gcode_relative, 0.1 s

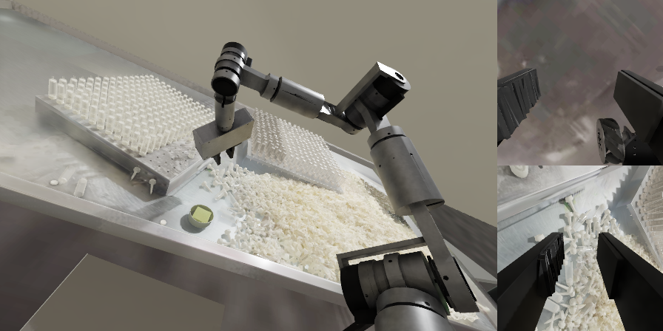R 735 -472 130, 26 -54 -80, -6 -84 54, 33. L 447 445 -427, 31 0 -95, -3 -100 -1, 72. Base. Head -46 41. Camera 322 -22 478, 50 -72 -49, -59 -69 41

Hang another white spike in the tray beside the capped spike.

T1 G91 G1 X-14.8 Y-5.9 Z-11.1 A0.0 B6.2 C3.5 S32.9
